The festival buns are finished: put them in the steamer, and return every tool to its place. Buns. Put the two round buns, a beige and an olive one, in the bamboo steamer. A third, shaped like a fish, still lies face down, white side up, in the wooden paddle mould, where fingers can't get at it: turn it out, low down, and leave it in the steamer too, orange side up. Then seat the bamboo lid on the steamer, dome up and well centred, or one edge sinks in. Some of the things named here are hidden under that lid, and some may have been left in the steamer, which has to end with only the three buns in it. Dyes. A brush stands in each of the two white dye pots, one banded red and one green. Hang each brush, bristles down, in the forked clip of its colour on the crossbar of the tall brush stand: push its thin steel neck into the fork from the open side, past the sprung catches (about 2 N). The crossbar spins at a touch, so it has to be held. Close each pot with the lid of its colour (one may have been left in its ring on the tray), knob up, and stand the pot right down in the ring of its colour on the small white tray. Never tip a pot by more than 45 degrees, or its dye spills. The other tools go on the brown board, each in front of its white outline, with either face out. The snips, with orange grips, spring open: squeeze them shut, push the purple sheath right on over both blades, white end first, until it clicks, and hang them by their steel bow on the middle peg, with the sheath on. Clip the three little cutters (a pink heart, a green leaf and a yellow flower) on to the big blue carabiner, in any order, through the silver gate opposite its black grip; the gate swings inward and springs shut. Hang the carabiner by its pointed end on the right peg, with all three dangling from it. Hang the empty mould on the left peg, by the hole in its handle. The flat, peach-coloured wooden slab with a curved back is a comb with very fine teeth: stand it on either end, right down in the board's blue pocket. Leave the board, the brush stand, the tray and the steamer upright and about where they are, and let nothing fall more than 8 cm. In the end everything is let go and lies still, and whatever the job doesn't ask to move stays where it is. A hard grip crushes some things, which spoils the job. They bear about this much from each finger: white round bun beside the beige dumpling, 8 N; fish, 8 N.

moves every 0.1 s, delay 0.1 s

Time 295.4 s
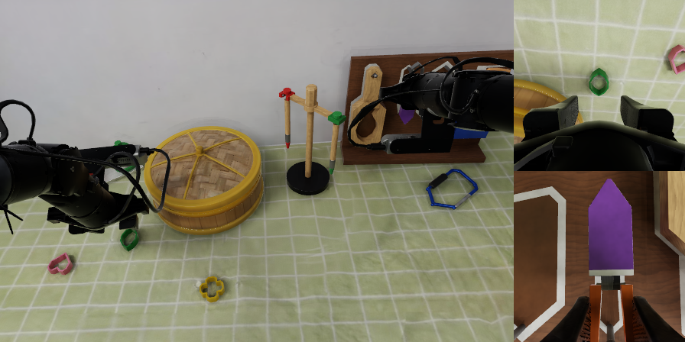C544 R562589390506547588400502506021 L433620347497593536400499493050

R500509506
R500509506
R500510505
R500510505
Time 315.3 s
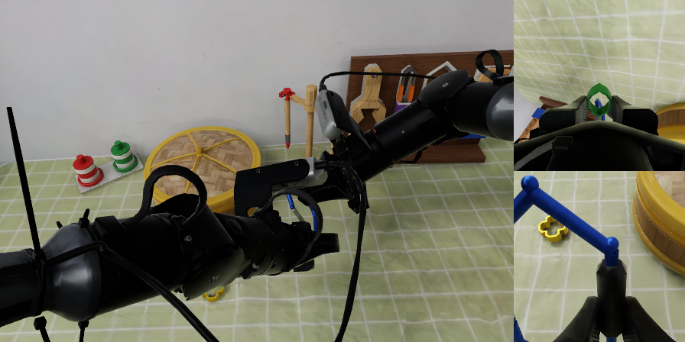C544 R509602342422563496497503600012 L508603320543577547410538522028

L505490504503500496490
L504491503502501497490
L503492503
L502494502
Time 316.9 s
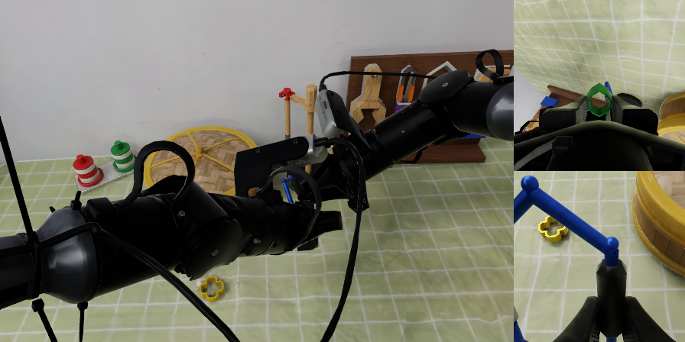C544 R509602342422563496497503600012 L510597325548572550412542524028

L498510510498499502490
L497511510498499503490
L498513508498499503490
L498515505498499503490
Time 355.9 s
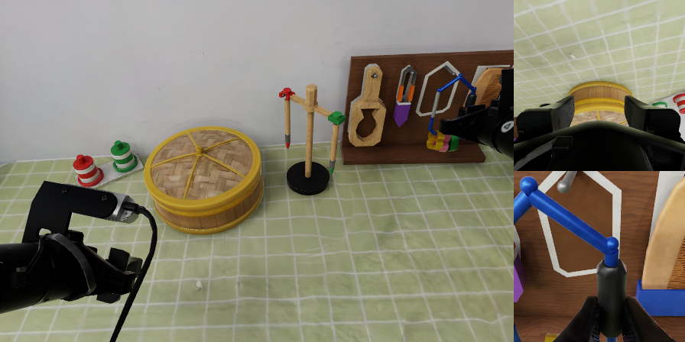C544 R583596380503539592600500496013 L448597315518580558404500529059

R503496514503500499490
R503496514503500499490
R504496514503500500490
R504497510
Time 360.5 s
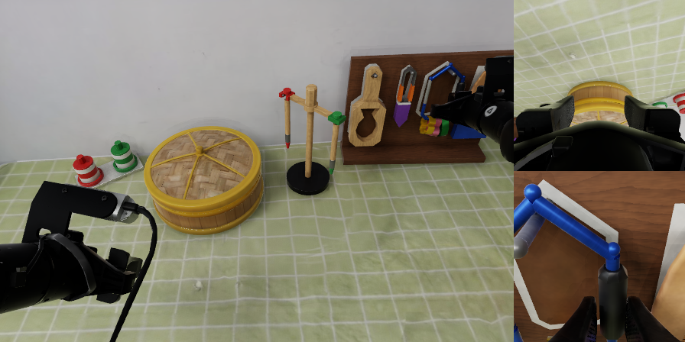C544 R585598394503536593600500496022 L448597315518580558404500529059

hold
hold
hold
hold
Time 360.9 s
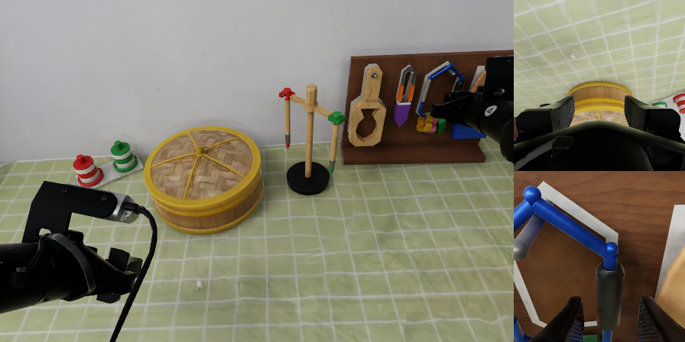C544 R585598394503536593600500496030 L448597315518580558404500529059

R499496485
R499492471
R500488460
R501485457500501500500
R502485457
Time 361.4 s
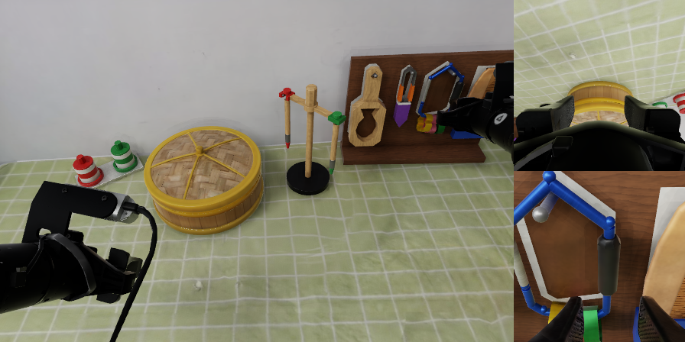C544 R585596385503536593600500496030 L448597315518580558404500529059

R504494456498502500500
R506503456496503500500
R508510455495504501500
R507508467496503500500
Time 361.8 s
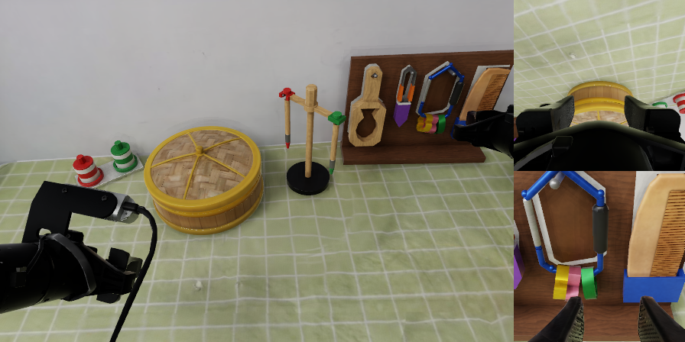C544 R586594371505539592600500495030 L448597315518580558404500529059

R507508467496503500500
R507509464496503500500
R507511457495503501500
R506509467496502501500
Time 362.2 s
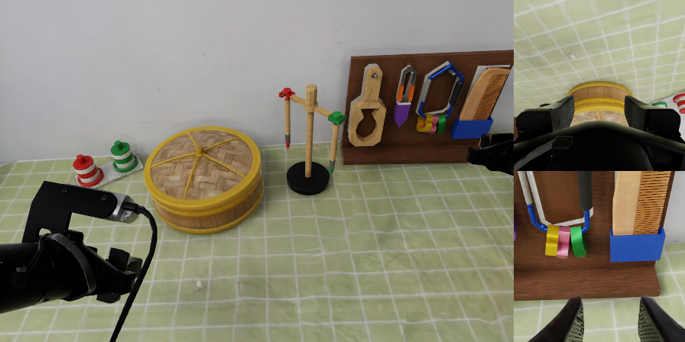C544 R588597360507543590600500492030 L448597315518580558404500529059

R506509468496502501500
R505509469495502501500
R504510467495502500500
R504510471495502500500
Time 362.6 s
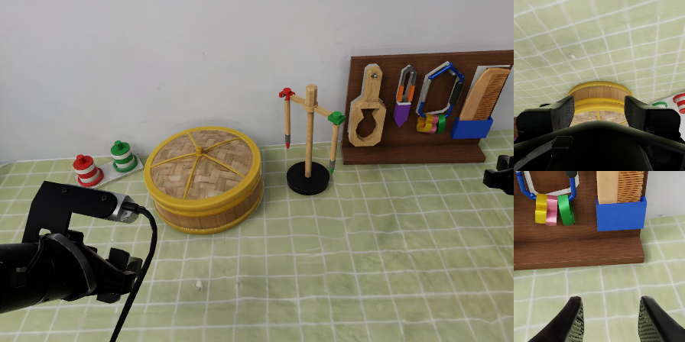C544 R590599350509546588599500489030 L448597315518580558404500529059

R503510476495502500500
R503509480496501500500
R502508482496501501500
R502507484496501501500
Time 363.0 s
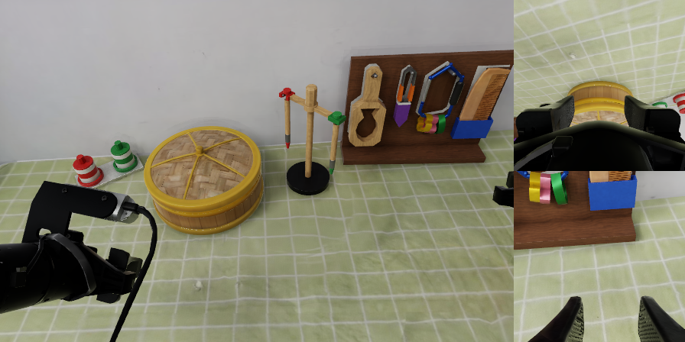C544 R591601343511549587599500488030 L448597315518580558404500529059

R501507485497501501500
R501507486497501500500
R501507486497501500500
R501506487497501500500
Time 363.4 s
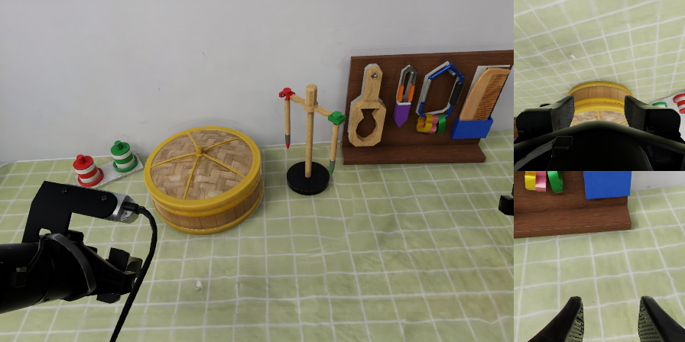C544 R591602340511550586599500487030 L448597315518580558404500529059

R501506489
R501505492
R501505494
R501504495
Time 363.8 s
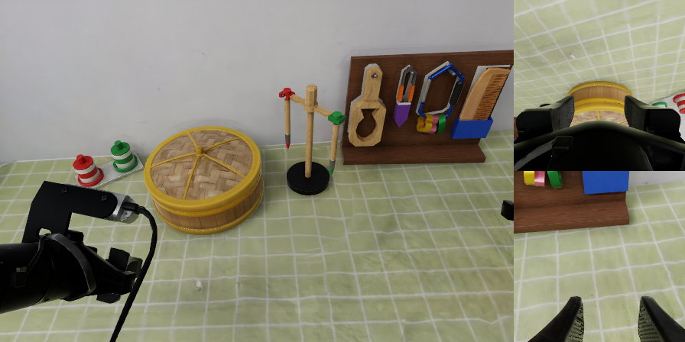C544 R591602338512551585599500487030 L448597315518580558404500529059

R500504495
R500504495
R500504495
R500503497
hold
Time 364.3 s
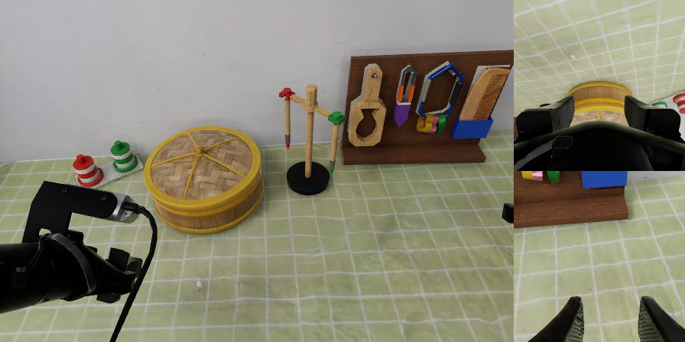C544 R592603337512552585599500486030 L448597315518580558404500529059

hold
hold
hold
hold
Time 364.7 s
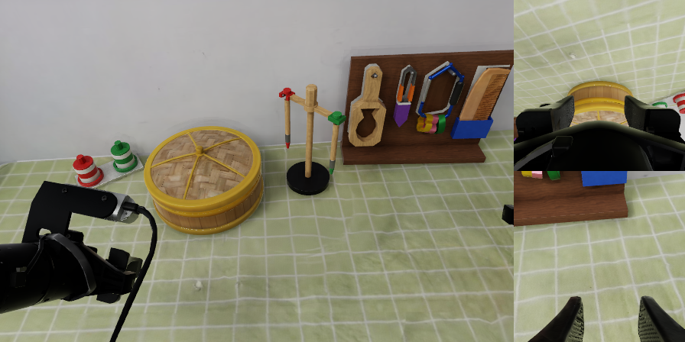C544 R592603337512552584599500486030 L448597315518580558404500529059

hold
hold
hold
hold
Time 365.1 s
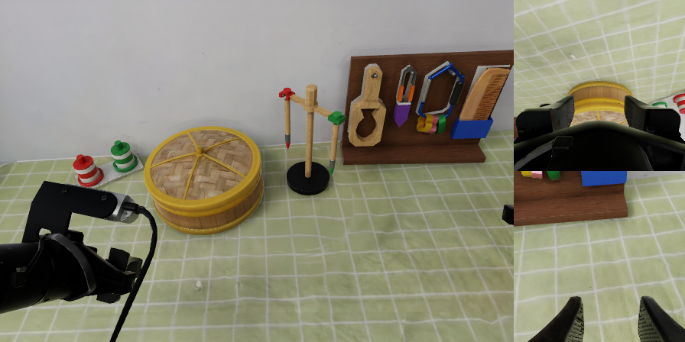C544 R592603337512552584599500486030 L448597315518580558404500529059

hold
hold
hold
hold
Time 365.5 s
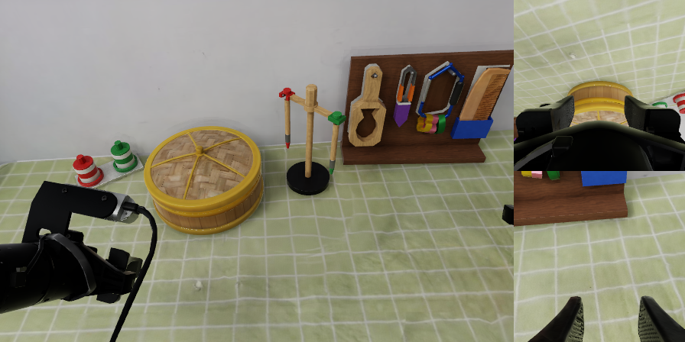C544 R592603337512552584599500486030 L448597315518580558404500529059

done
